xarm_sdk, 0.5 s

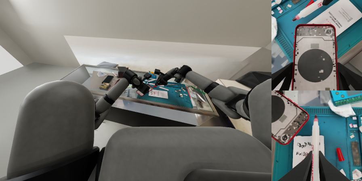R 576 -124 100, 14 58 -80, 97 -23 1, 10. L 508 -14 102, 37 -45 -81, -77 -64 1, 70. Base. Camera 63 59 544, 70 0 -71, 0 -100 0
right.set_servo_cartesian([576.0, -124.4, 99.9, 179.6, -36.5, 77.2])
right.set_gripper_position(99)
left.set_servo_cartesian([507.5, -13.6, 101.5, 179.6, -36.1, -49.9])
left.set_gripper_position(663)
base.move(0.0, 0.0, 0.0)

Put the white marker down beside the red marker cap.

right.set_servo_cartesian([575.6, -128.1, 99.7, 179.9, -36.2, 76.6])
right.set_gripper_position(0)
left.set_servo_cartesian([507.4, -13.5, 101.5, 179.6, -36.0, -49.9])
left.set_gripper_position(527)
base.move(-0.2, 0.0, 0.0)
